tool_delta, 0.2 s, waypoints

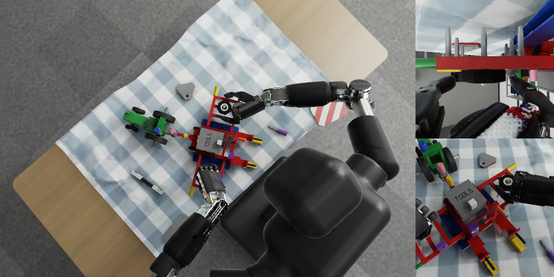R 60 1026 216, -89 39 21, -23 -1 -97, 67, tips 14 3 146, -2 93 141, -2 40 81, -17 39 79, -33 39 78. L -11 992 -27, -25 96 10, 21 -5 98, 47, tips 7 16 147, 22 86 138, 14 40 79, 28 40 75, 44 41 72. Camera 1104, 0 99 10, 100 0 0

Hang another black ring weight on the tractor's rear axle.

R501500500500500500495t500500500i500500500 L500500500500500500485i500500500
